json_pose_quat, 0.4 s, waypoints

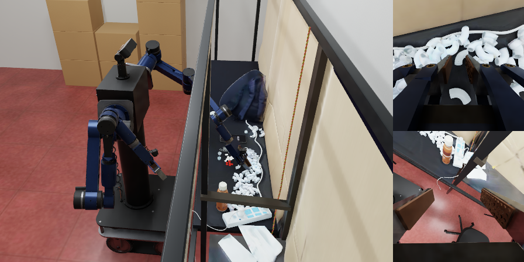R 237 -507 311, 55 0 -84, 47 -82 31, 75. L 620 -73 27, 60 -16 -79, -26 -97 0, 25. Camera 491 -1559 1264, -9 82 -56, 99 10 0
{"right": {"position": [0.237, -0.507, 0.311], "rotation": [0.084, 0.915, 0.284, 0.275], "gripper": 0.075}, "left": {"position": [0.620, -0.073, 0.027], "rotation": [0.043, 0.937, -0.121, 0.324], "gripper": 0.025}}

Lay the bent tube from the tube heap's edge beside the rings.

{"right": {"rotation": [0.084, 0.915, 0.284, 0.274]}, "left": {"position": [0.621, -0.074, 0.019], "rotation": [0.043, 0.937, -0.121, 0.323], "gripper": 0.012}}
